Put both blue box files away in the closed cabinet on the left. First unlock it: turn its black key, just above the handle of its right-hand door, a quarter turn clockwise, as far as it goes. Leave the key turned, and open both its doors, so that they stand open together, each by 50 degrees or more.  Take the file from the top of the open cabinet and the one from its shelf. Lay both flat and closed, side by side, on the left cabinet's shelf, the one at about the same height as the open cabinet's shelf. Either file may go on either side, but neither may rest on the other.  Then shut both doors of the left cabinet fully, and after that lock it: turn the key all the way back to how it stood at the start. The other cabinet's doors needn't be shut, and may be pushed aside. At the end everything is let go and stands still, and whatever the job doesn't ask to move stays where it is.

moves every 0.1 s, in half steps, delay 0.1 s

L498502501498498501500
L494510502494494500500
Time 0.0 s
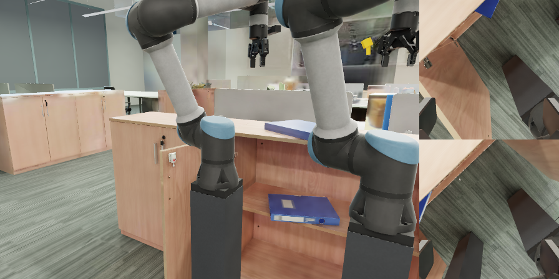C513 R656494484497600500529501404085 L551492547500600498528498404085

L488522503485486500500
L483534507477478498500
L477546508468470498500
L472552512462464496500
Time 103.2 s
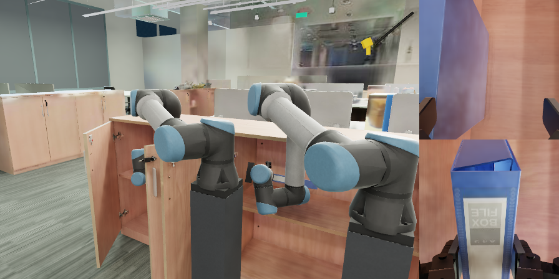C513 R570615564528543586521410538034 L414644663511515598502401515085

R466412397464498520490
R476428382467500517490
R485442378469500517490
R494456379473502514490
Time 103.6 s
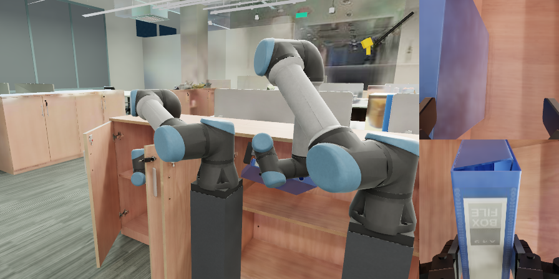C513 R566600543522563574531423556034 L414644663511515598502401515085

R500470392476502513490
R500482415483502507490
R500490446489502505490
R498496476
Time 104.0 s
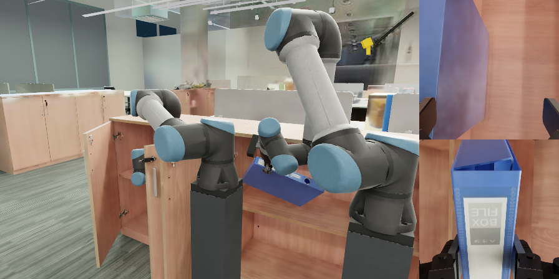C513 R566596527519573566536432564034 L414644663511515598502401515085

R500500494
hold
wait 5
R494496502
R483476507501496502490
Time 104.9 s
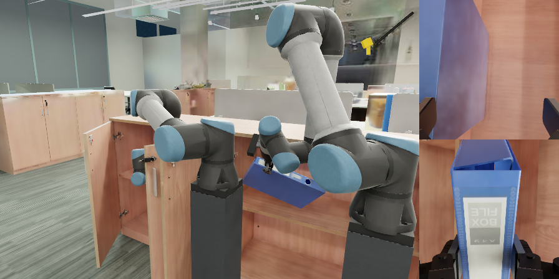C513 R566595526519574565536433565034 L414644663511515598502401515085

R464446514503492503490
R448412516504488507490
R433382514506486509490
R425354506505484509490
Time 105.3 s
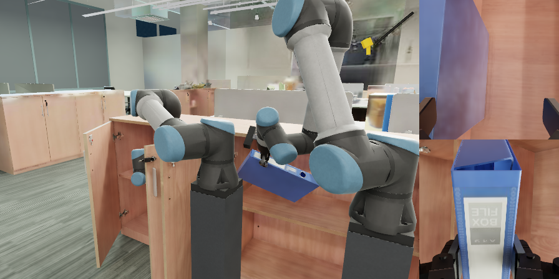C513 R558582528512573567534434566034 L414644663511515598502401515085

R422334494506480509490
R423318477505480511490
R430312457508478512490
R439310438506480513490
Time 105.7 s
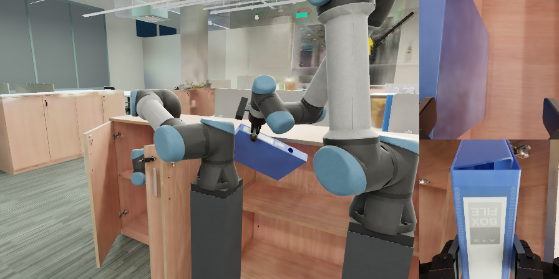C513 R544552524499572570530434569034 L414644663511515598502401515085

R454318421507480511490
R466330414505480511490
R478352411505482509490
R486378419505484509490
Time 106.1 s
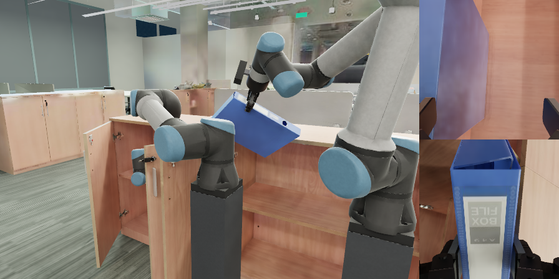C513 R538522509486570570526434570034 L414644663511515598502401515085

R494408431504490505490
R497442457504494505490
R499470480
R499488496
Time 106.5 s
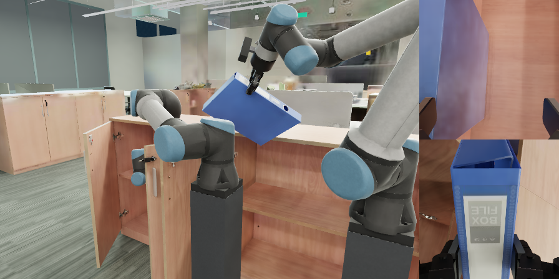C513 R537510500481568571525434571034 L414644663511515598502401515085

R499494498
R498496501
R498496501
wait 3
R496494507
R485486529504496501490
R470476564509492504490
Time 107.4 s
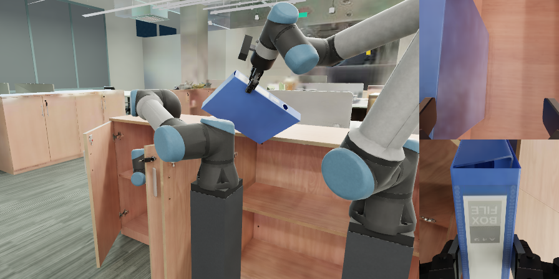C513 R536508501480567571524433570034 L414644663511515598502401515085

R457468601514490506490
R447462633519488507490
R444462658524486506490
R446468683528484505490
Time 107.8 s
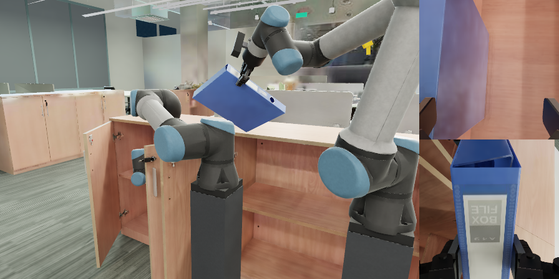C513 R527502523471557577522426564034 L414644663511515598502401515085

R455476699532484504490
R466488708537482500490
R480504709541482499490
R497522702543484497490
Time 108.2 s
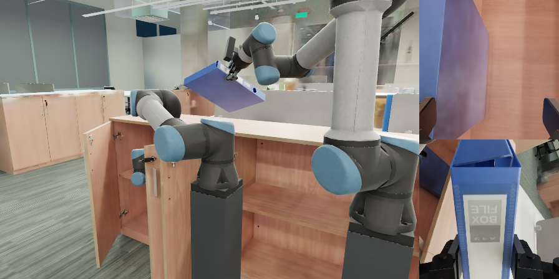C513 R519498560461538584516413547034 L414644663511515598502401515085

R514540689544486492490
R525554669543488490490
R536566648542488488490
R541572621538490488490
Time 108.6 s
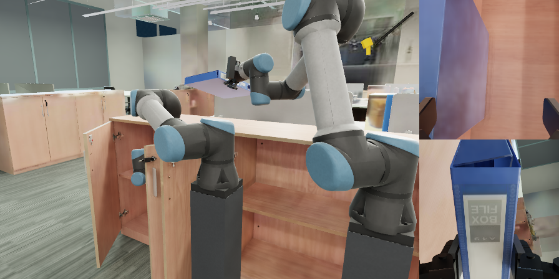C513 R522506591455516588509403522034 L414644663511515598502401515085

R545572598536494486490
R543566573528496488490
R535556551523498492490
R525538531513498494490
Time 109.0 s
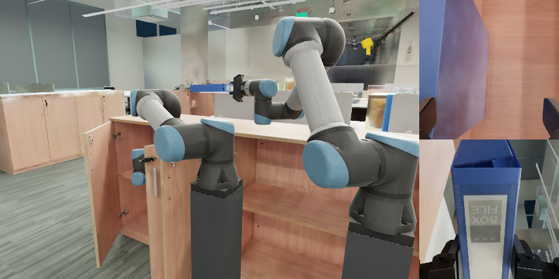C513 R529517606452501588501400502034 L414644663511515598502401515085

R512520513505500496490
R508508506
R505506503
R504504501
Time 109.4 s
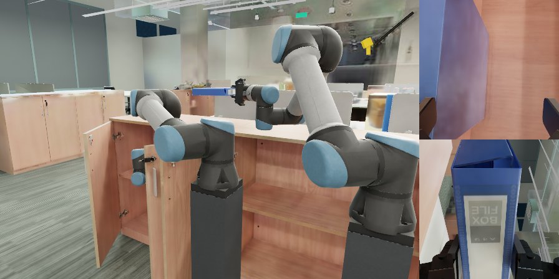C513 R530519607452500588500400500035 L414644663511515598502401515085

R502504501
R502504501
R502504501
R502504501
R502504501
R502504501
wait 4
L503488497
L511456489497504497500
L524408475495506495500
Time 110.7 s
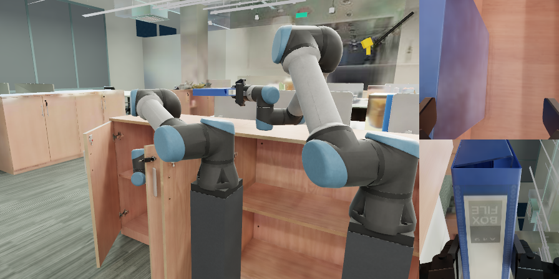C513 R531519608452500588500400500035 L415642662511516598501401516085

L538362458494508493500
L553332438494508491500
L567316418493510489500
L578314398493512489500
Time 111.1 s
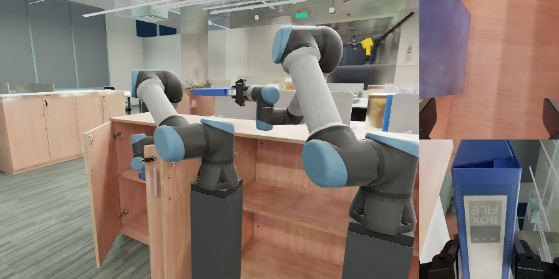C513 R531519608452500588500400500035 L424616651518521596497402521085

L584326384493512489500
L585346379493510489500
L579374385494508491500
L563406406496506493500
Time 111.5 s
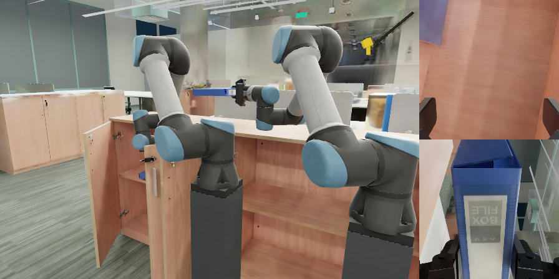C513 R531519608452500588500400500035 L439588630525524594492404527085

L541442437496504495500
L519472472
L504490493
L500494500
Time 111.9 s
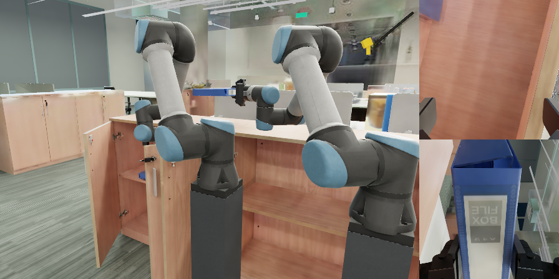C513 R531519608452500588500400500035 L445581622528525593490405529085

L500496500
L500496500
L500496500
L500496500
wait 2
L513480501502504501500
L548428501511514501500
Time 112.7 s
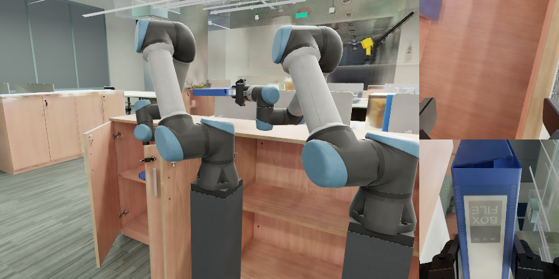C513 R531519608452500588500400500035 L445580622528525593490405528085

L599360498519526501500
L645304483527538501500
L671282459530546502500
L679286433530548504500
